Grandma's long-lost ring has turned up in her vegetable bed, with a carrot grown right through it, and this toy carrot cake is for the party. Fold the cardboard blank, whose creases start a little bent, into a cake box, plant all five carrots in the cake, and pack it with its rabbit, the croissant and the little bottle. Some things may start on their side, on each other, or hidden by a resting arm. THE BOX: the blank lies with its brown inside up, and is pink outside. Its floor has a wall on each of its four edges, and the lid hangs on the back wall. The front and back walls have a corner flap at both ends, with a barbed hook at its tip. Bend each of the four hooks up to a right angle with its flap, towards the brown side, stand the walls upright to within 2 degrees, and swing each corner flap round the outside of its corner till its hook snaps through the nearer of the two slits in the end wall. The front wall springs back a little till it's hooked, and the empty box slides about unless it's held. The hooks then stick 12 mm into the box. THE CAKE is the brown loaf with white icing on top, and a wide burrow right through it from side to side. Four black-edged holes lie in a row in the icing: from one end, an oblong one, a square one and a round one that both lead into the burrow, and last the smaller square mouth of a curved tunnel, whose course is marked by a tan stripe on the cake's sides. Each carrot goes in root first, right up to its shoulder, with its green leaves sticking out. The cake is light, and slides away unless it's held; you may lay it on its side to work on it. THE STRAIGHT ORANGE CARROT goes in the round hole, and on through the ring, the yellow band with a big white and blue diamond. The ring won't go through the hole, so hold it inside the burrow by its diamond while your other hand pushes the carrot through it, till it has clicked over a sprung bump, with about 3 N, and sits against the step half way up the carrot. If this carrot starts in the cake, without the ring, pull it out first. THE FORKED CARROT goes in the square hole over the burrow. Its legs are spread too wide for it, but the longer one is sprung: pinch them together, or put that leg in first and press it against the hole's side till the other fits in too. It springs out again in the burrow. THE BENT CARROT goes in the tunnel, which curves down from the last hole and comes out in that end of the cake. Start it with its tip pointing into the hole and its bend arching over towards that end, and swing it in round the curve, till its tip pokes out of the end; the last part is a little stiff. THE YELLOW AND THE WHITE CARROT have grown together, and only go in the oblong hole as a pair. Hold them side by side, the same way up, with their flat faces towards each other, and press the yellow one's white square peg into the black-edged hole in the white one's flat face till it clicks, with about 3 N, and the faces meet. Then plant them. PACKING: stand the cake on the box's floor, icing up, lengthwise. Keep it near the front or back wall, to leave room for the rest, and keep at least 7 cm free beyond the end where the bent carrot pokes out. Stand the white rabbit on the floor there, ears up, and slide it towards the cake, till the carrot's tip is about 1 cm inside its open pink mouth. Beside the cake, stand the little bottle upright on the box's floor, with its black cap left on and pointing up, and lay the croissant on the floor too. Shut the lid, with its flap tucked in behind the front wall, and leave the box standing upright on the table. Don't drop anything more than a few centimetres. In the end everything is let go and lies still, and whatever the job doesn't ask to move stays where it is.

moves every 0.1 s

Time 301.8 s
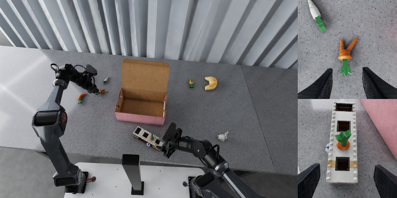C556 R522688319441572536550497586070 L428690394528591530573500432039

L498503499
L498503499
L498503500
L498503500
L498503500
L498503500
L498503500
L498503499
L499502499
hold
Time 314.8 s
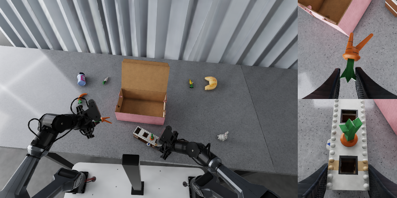C556 R520697319441573534549499587046 L447670333529582549540537416020

R502504497 L520513525517532526490
R502504497 L526511528519534527490
R502504497 L530512529519535527490
R502504498 L536512526520535526490
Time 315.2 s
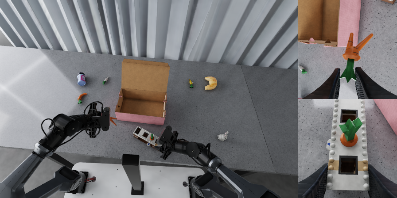C556 R520697319441573534549499587046 L455669337529577557494561421020

R502504498 L540512523521536526490
R502503498 L545511519522536525490
R502503497 L549510516523537524490
R502503497 L553510510524538523490
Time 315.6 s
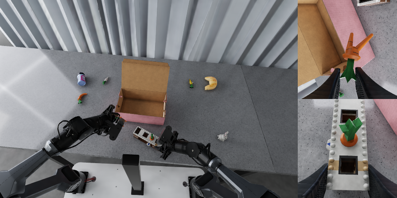C556 R520697319441573534549499587046 L469669339537570561451571449020

R502504497 L557510505525539522490
R502504497 L560510498526539520490
R502503497 L562510493526540519490
R502504497 L563511485527540517490
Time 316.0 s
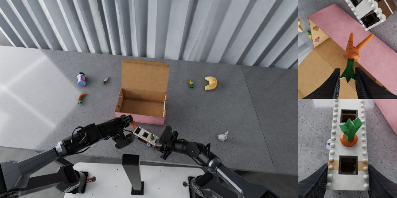C556 R520697319441573534549499587046 L486669335551562559425566495020

R502504497 L563511479527540516490
R502504497 L552511480522533512490
R502503497 L542511484517526510490
R502504497 L527511493511516506490
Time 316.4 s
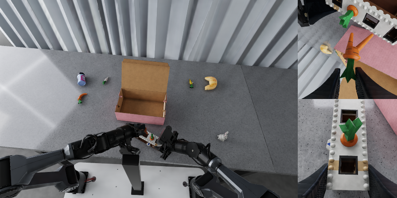C556 R520697319441573534549499587046 L500669328564556553424556533020

R502503497 L518511499507509504490
R502503497 L512510502504505503490
R502503498 L511510503503504502490
R502503498 L510511503502504502490
